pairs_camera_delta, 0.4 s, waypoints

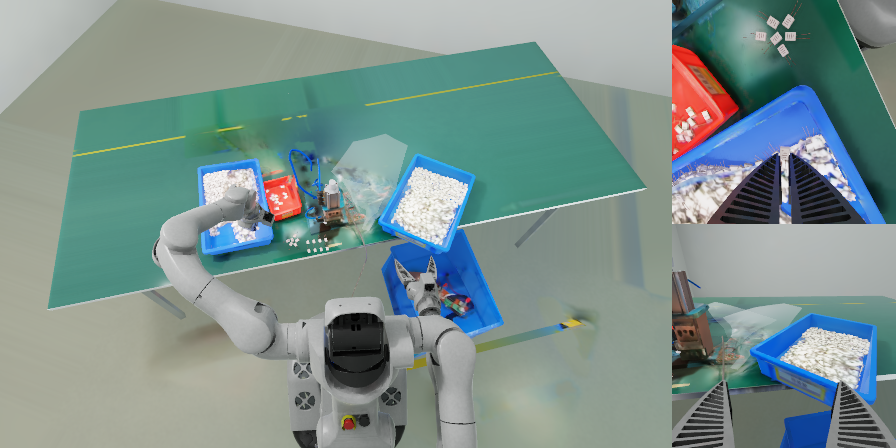R 284 135 1347, -6 -62 78, 100 -7 1, 119. L -335 11 1514, -9 29 95, -28 91 -31, 9. Camera 1417, -1 -48 -87

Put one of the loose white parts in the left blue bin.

R: grip=-1 | L: position x=-9 y=+23 z=+49 rotation rx=+1.5 ry=-0.5 rz=-3.2 grip=-3
